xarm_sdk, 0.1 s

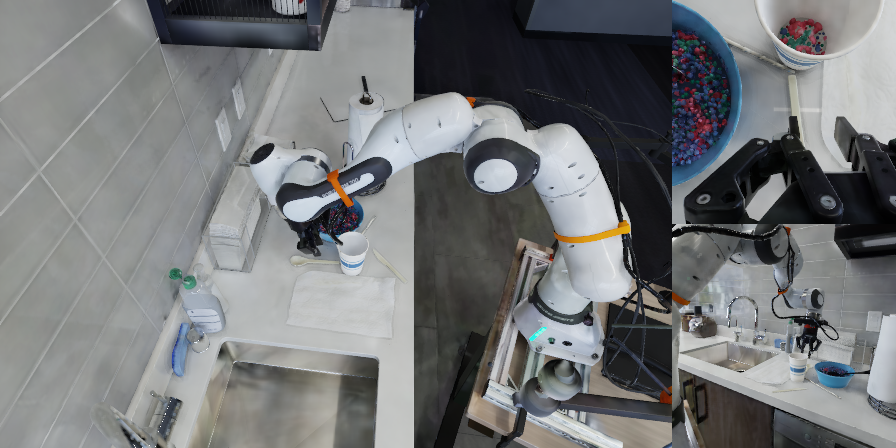R 611 125 258, -32 -11 -94, -36 93 1, 36. Camera 245 708 1157, 31 -58 -76, -88 -47 0
arm.set_servo_cartesian([611.4, 125.4, 257.8, 179.4, -20.1, -158.7])
arm.set_gripper_position(346)

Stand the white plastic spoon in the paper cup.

arm.set_servo_cartesian([626.0, 120.9, 239.9, 180.1, -21.5, -156.9])
arm.set_gripper_position(344)
